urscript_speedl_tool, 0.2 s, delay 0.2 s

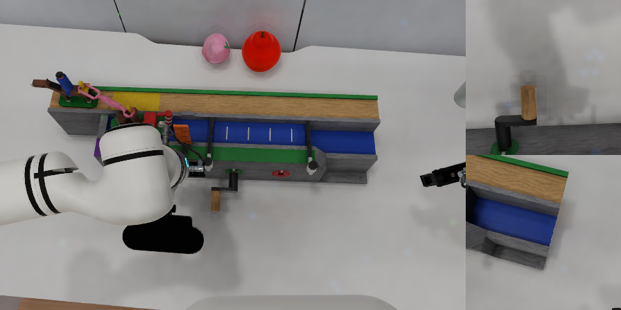R 329 601 209, -6 98 20, 96 0 28, 39. L -88 662 244, 2 94 35, -100 0 4, 22. Camera 771, 0 93 38, 100 0 0

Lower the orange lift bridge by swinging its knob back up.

speedl(in_tool([0.000, 0.000, 0.000, 0.00, 0.00, 0.00]), a=5) # right
rq_move(90) # right
speedl(in_tool([-0.039, 0.003, -0.057, 0.00, 0.00, 0.00]), a=5) # left
rq_move(183) # left
